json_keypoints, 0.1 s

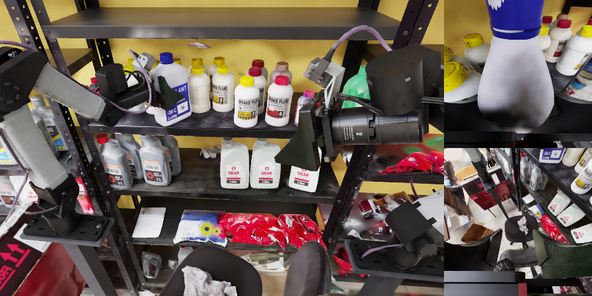R 24 -121 172, 41 84 -37, 88 -46 -8, 63. L 400 212 100, 79 -61 5, -61 -79 -2, 79. Camera -381 -48 460, 80 10 -59, 12 -99 -1
{"right": {"points": [-25.0, -221.6, 216.0, -13.1, -101.9, 175.4, 60.4, -140.2, 169.0]}, "left": {"points": [305.3, 285.0, 94.8, 369.7, 172.4, 99.5, 430.3, 250.6, 101.0]}}

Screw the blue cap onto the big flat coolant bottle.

{"right": {"points": [-25.0, -221.6, 215.9, -13.3, -101.9, 175.2, 60.5, -140.3, 168.8]}, "left": {"points": [297.4, 291.1, 84.7, 361.9, 178.5, 80.7, 422.6, 256.9, 79.5]}}
